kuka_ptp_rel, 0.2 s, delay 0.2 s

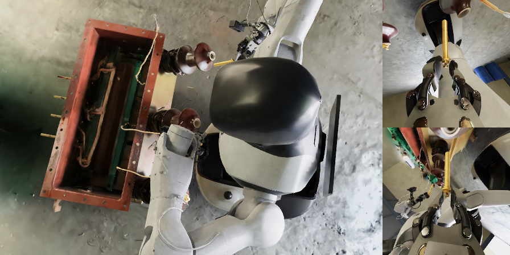R joints -65 39 -12 -123 73 -43 38, 100 -358 942, 50 64 -58, -64 -17 -75, 16. L joints 136 66 -149 -125 -88 43 -33, 191 28 1024, -27 -17 -95, -21 -95 23, 16. Camera 198 162 2134, 3 -17 -99, -98 -18 0

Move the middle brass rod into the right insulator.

R: PTP_REL {A1 2.31, A2 0.11, A3 -0.81, A4 0.55, A5 -1.01, A6 1.33, A7 0.64}
R: GRIP(0.0)
L: PTP_REL {A1 0.57, A2 13.28, A3 -1.20, A4 9.11, A5 2.08, A6 1.90, A7 -5.50}
L: GRIP(0.0)
